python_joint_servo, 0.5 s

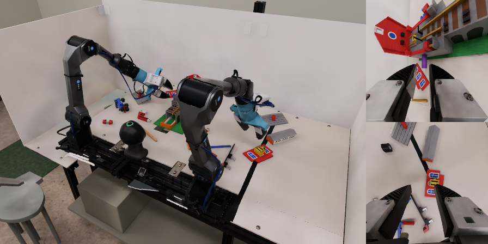R joints -9 71 -43 -9 42 22, 280 -351 243, 40 -16 -90, -39 -92 -1, 55. L joints -9 101 -53 95 -27 -10, 429 125 222, 58 -53 -63, -73 2 -68, 28. Camera -543 -509 840, 71 40 -57, 49 -87 0
right.servo_j([-0.158, 1.232, -0.756, -0.162, 0.738, 0.379])
right.gripper.move(0.055)
left.servo_j([-0.149, 1.761, -0.932, 1.661, -0.463, -0.173])
left.gripper.move(0.028)

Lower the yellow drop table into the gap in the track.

right.servo_j([-0.208, 1.208, -0.652, -0.252, 0.640, 0.491])
right.gripper.move(0.054)
left.gripper.move(0.029)
